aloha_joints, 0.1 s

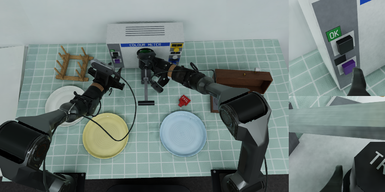R joints 23 119 -68 -52 -37 -74, 458 7 122, 56 76 -34, -2 42 91, 71. L joints -22 100 -41 -1 -31 9, 423 125 132, 85 -34 -40, -43 -89 -17, 39. Camera 3 -5 858, 38 2 -92, 0 -100 -2
[-0.389, 1.740, -0.722, -0.023, -0.542, 0.148, 0.39, 0.398, 2.082, -1.195, -0.911, -0.642, -1.300, 0.71]

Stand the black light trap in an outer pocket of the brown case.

[-0.416, 1.632, -0.689, 0.041, -0.361, 0.266, 0.40, 0.398, 2.082, -1.195, -0.911, -0.642, -1.300, 0.72]
